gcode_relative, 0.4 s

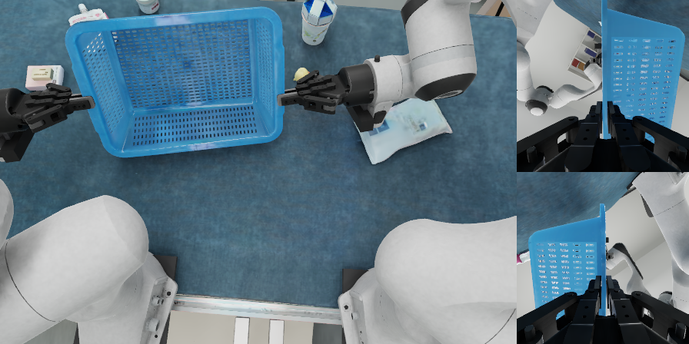R 355 -28 148, -25 97 -2, -83 -20 51, 6. L 300 330 184, 21 -98 0, 84 18 -52, 6. Camera 1 2 804, 30 2 -95, 7 -100 0

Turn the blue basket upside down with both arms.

T1 G91 G1 X-25.6 Y-19.2 Z-2.8 A3.0 B-15.6 C-5.1 S0.2
T2 G91 G1 X-6.7 Y-17.4 Z-0.2 A3.1 B-15.2 C-4.8 S0.2
